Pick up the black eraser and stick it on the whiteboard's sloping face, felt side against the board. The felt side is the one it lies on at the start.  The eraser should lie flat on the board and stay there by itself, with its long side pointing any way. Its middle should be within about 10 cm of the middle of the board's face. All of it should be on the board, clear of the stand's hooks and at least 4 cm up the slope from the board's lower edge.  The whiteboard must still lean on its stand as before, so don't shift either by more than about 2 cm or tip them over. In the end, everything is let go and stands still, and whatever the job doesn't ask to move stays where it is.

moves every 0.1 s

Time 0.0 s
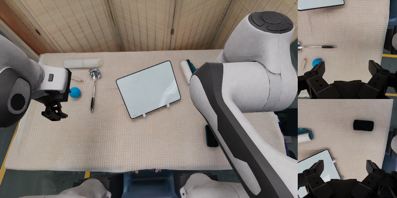C567 R548635306501600502506502400085e553552187 L421633299499600503505503400085e427552179

R506509497499495501500
R511518494499490501500
R516526493498485502500
R515526494498482503500
R515525494497481503500
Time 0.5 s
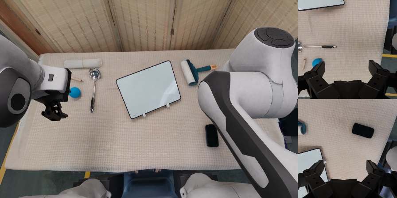C567 R554645302498600498530499405085e555551189 L421633299499600503505503400085e427552179

R516525494497481503500
R514526493497481503500
R514526494498481503500
R514526494498480502500
R513527493498480502500
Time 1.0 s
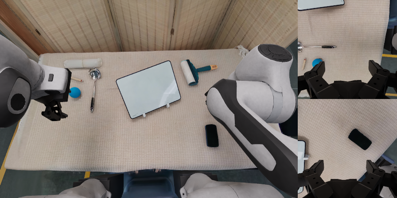C567 R561658298495599491562496422085e559549195 L421633299499600503505503400085e427552179

R512527493497481503500
R513527494497481503500
R513527494497481503500
R511527494498481503500
R510528493498481503500
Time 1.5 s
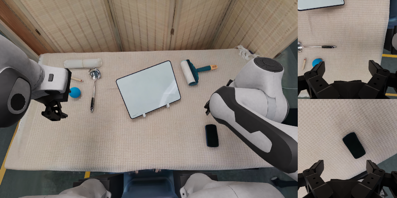C567 R567672294494598484586497449085e562546205 L421633299499600503505503400085e427552179

R510528493498481502500
R509529493497481502500
R507528494498482502500
R504517497499489502500
R503514497499491501500
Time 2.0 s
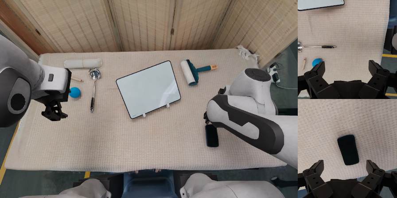C567 R571684291496598478597499476085e562544217 L421633299499600503505503400085e427552179

R503513497499490502500
R503517496498490501500
R502514498499492501500
R500506499500496500500
R501505499500497501500
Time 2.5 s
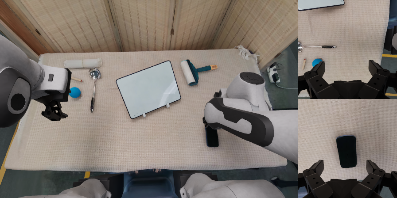C567 R571689289497597476599500490085e562544224 L421633299499600503505503400085e427552179

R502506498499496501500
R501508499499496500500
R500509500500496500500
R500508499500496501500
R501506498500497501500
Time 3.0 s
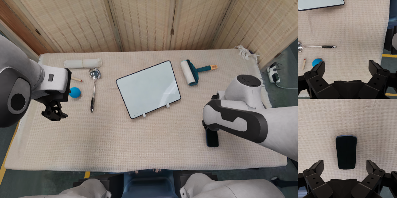C567 R572693288498597475600501497085e561544227 L421633299499600503505503400085e427552179

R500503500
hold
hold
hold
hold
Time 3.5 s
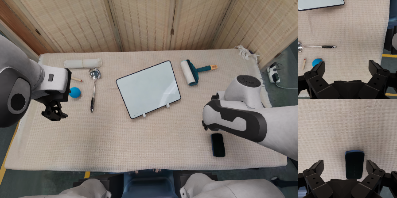C567 R572693288498597475600501498085e561544228 L421633299499600503505503400085e427552179

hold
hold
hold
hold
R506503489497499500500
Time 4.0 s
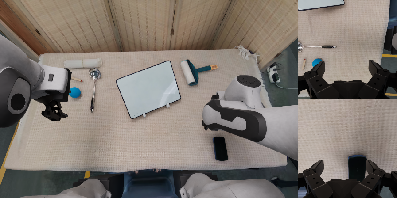C567 R572693288498597474600501498085e561544229 L421633299499600503505503400085e427552179

R512506478495499500500
R516508472492499500500
R515508474491499500500
R512511476489498500500
R511513478490498500500
